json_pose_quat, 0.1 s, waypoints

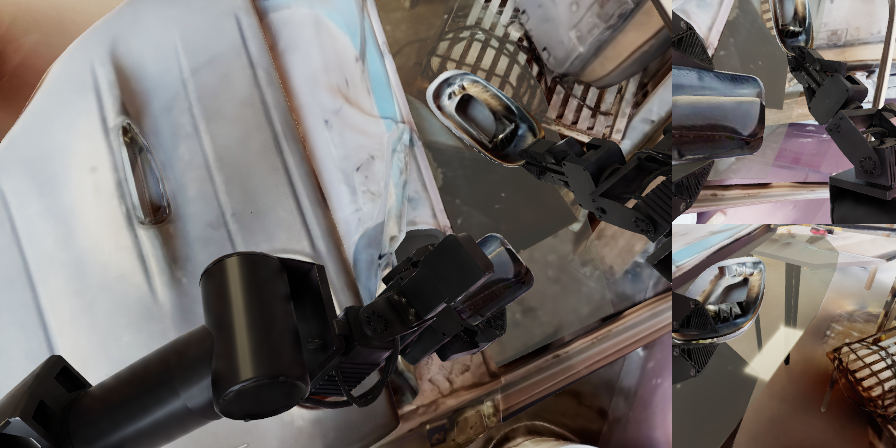R 499 -360 106, 64 26 -72, -62 -38 -69, 7. L 305 -204 196, 28 -70 -65, -92 -40 3, 80. Camera 156 -4 889, 35 -7 -94, -19 -98 0
{"right": {"position": [0.499, -0.360, 0.106], "rotation": [0.296, -0.799, 0.473, -0.225], "gripper": 0.007}, "left": {"position": [0.305, -0.204, 0.196], "rotation": [0.238, 0.763, -0.495, 0.341], "gripper": 0.080}}

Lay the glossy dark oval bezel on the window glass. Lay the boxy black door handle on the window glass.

{"right": {"position": [0.498, -0.360, 0.099], "rotation": [0.291, -0.802, 0.473, -0.221], "gripper": 0.026}, "left": {"position": [0.303, -0.224, 0.194], "rotation": [0.247, 0.744, -0.520, 0.338], "gripper": 0.039}}
